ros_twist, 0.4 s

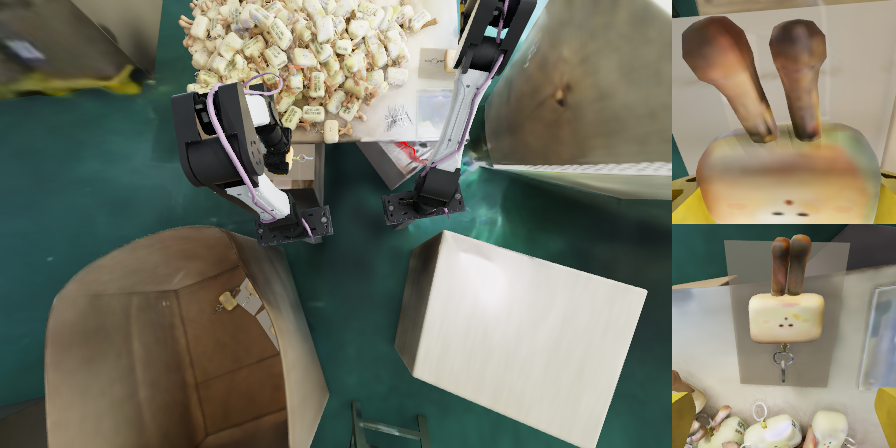R 477 -401 133, 5 -1 -100, -97 24 -5, 94. L 220 186 102, -2 3 -100, 98 -21 -3, 69. Camera -115 23 866, 14 5 -99, -16 -98 -8

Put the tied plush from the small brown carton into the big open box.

right_twist: {linear: {x: 0.000, y: 0.000, z: 0.000}, angular: {x: 0.00, y: 0.00, z: 0.00}}
right_gripper: {position: 0.094}
left_twist: {linear: {x: -0.046, y: 0.123, z: 0.135}, angular: {x: 0.06, y: 0.06, z: 0.08}}
left_gripper: {position: 0.055}
